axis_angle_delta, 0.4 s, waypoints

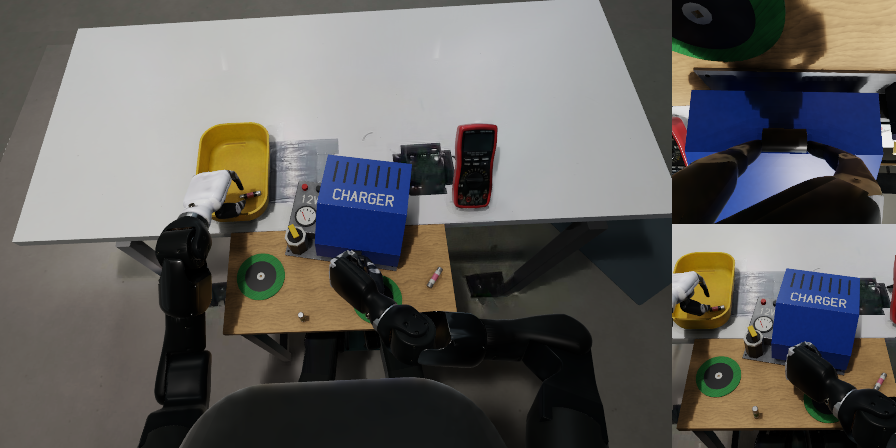R 422 -20 75, 80 -16 -58, 18 98 -2, 34, tips -5 85 169, -6 142 178, -16 96 119, -34 97 119, -51 98 109. L 568 213 87, 29 -31 -91, 96 13 26, 22, tips -14 96 169, -15 144 176, 1 103 121, 22 107 121, 38 109 117. Camera 154 -11 853, 40 3 -91, -2 -100 -5

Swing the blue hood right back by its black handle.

right position: 3.0 -1.1 6.0; rotation: 0.94 -0.04 0.34 0.8; gripper: 2.4; thumb: 0.0 0.0 0.0; index: 0.0 0.1 0.0
left position: -3.0 -1.9 1.0; rotation: 0.34 -0.82 -0.46 12.7; gripper: 2.8; thumb: 0.0 0.0 0.0; index: 0.0 -0.1 0.0
